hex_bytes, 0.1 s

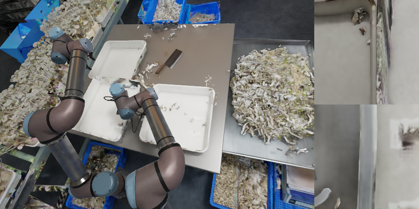R -420 963 476, -13 99 3, -95 -13 30, 11. L -662 765 784, 4 99 13, -28 13 -95, 72. Camera 1058, -21 86 46, 97 24 0

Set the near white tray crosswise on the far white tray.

7FE802804800800800FFE8008008008008008002C9
